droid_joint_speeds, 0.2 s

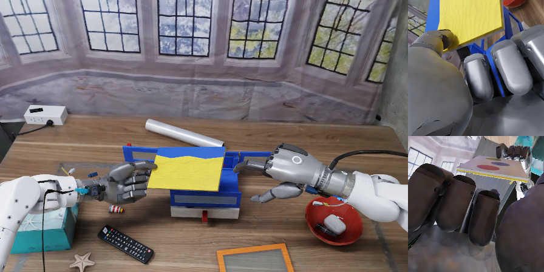R joints -43 -57 -14 -97 -40 56 -8, 477 -94 274, 26 63 -73, -54 -53 -65, 65, tips -57 -123 238, -54 -205 238, -17 -140 136, 2 -141 135, 18 -144 125. L joints 36 40 11 -82 -73 61 -22, 573 135 218, 6 -92 38, 17 -36 -92, 5, tips -53 156 222, -54 170 222, -28 144 137, -6 148 132, 11 151 128. Camera -40 31 918, 72 -2 -69, 0 -100 3

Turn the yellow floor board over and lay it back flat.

[0.07, -0.05, 0.10, -0.21, -0.10, 0.17, -0.13, 0.36, 0.004, -0.009, 0.001, 0.005, 0.012, 0.001, 0.000, 0.000, 0.000, 0.000, 0.000, 0.000, 0.000, 0.000, 0.000, 0.14, 0.35, 0.24, -0.01, -0.06, -0.46, -0.74, 1.00, 0.000, 0.000, 0.000, 0.000, 0.000, 0.000, 0.000, 0.000, 0.000, 0.000, 0.000, 0.000, 0.000, 0.000, 0.000]
